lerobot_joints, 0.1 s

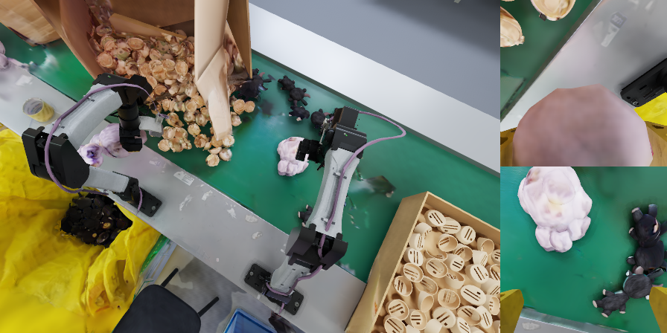R joints 12 118 120 -82 -3 -4, 415 -204 182, 14 8 -99, 27 -96 -4, 94. L joints 14 84 65 -86 -12 59, 168 379 133, -30 14 -94, -71 -69 12, 77. Camera 85 -150 910, 26 15 -95, 53 -85 0
{"right_j1.pos": 12.1, "right_j2.pos": 118.2, "right_j3.pos": 119.7, "right_j4.pos": -82.3, "right_j5.pos": -2.7, "right_j6.pos": -3.6, "right_grip.pos": 100, "left_j1.pos": 14.0, "left_j2.pos": 83.7, "left_j3.pos": 65.0, "left_j4.pos": -86.1, "left_j5.pos": -12.2, "left_j6.pos": 59.1, "left_grip.pos": 81}

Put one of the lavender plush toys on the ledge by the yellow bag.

{"right_j1.pos": 16.5, "right_j2.pos": 129.4, "right_j3.pos": 129.4, "right_j4.pos": -81.5, "right_j5.pos": -1.2, "right_j6.pos": -1.4, "right_grip.pos": 100, "left_j1.pos": 34.1, "left_j2.pos": 86.7, "left_j3.pos": 67.3, "left_j4.pos": -85.7, "left_j5.pos": -14.5, "left_j6.pos": 56.0, "left_grip.pos": 39}
